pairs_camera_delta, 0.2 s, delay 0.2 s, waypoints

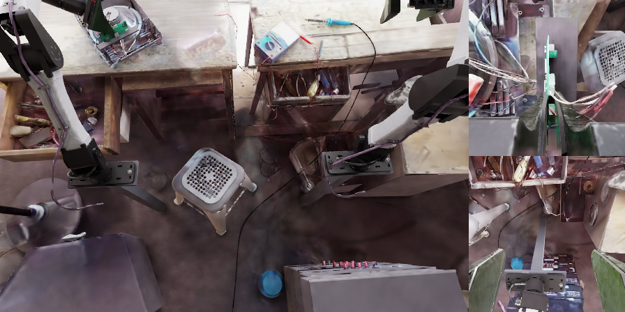R 413 -346 666, -4 -14 99, 100 -7 3, 87. L -400 -408 874, 71 6 70, 52 62 -58, 7. Camera 826, -1 -33 -94

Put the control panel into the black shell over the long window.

R: position x=+0 y=+0 z=+0 | L: position x=+30 y=-25 z=+7 rotation rx=-3.5 ry=+3.8 rz=-4.1 grip=-7
